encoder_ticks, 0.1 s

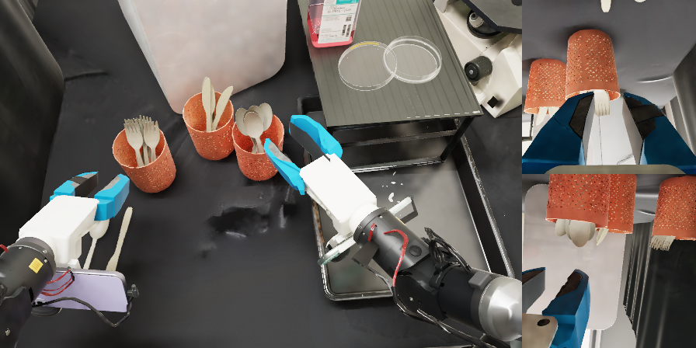R joints 39 73 -15 11 -40 -52, 347 -48 182, 83 52 -22, -53 85 -1, 31. L joints -4 43 -23 3 23 -41, 313 232 139, 78 -7 -62, 16 98 9, 30. Camera 3 -7 715, 46 -1 -89, -7 -100 -3
2486,2881,1882,2169,1592,1461,31,2004,2542,1787,2086,2310,1579,30

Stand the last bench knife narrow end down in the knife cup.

2486,2881,1882,2169,1592,1461,30,2070,2669,1625,2028,2645,1671,29
